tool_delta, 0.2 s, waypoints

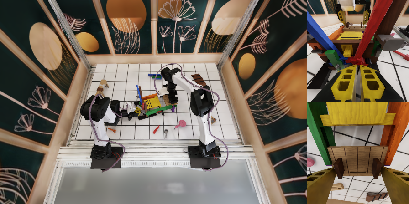R 109 869 555, 1 100 0, -30 0 95, 92. L -110 913 462, 92 27 30, 31 -1 -95, 3. Camera 951, -1 86 51, 100 1 0

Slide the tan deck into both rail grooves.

R504498479500505497501 L500500500500500501499
